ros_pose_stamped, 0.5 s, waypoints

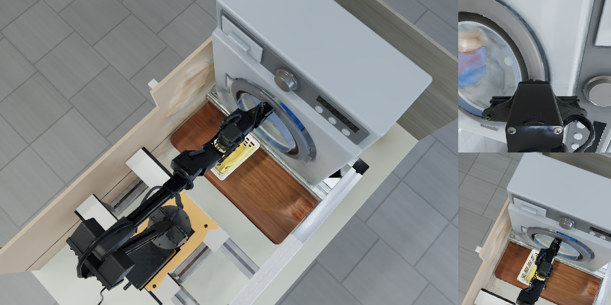R 311 5 330, 96 -1 -28, 28 2 96, 0. Camera 55 -136 1061, 18 17 -97, 69 -72 0
pose: {position: {x: 0.3107, y: 0.0054, z: 0.3301}, orientation: {x: 0.562, y: 0.569, z: 0.420, w: 0.430}}
gripper: {position: 0.0000}

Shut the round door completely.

pose: {position: {x: 0.3165, y: 0.0050, z: 0.3249}, orientation: {x: 0.560, y: 0.561, z: 0.424, w: 0.438}}
